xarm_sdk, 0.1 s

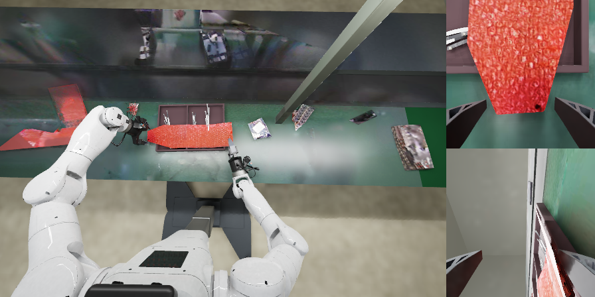R 446 -151 81, 95 31 0, 0 0 -100, 89. L 495 305 52, 1 -21 -98, -100 -4 0, 89. Camera 237 -129 938, 21 1 -98, 2 -100 0
right.set_servo_cartesian([445.8, -151.1, 81.0, -90.1, -0.1, -72.2])
right.set_gripper_position(838)
left.set_servo_cartesian([494.6, 305.1, 52.1, -180.0, -11.9, -87.4])
left.set_gripper_position(845)

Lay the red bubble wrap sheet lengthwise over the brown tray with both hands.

right.set_servo_cartesian([433.9, -156.4, 81.9, -89.9, 0.1, -72.5])
right.set_gripper_position(849)
left.set_servo_cartesian([494.5, 310.0, 65.0, -180.0, -12.0, -87.3])
left.set_gripper_position(850)
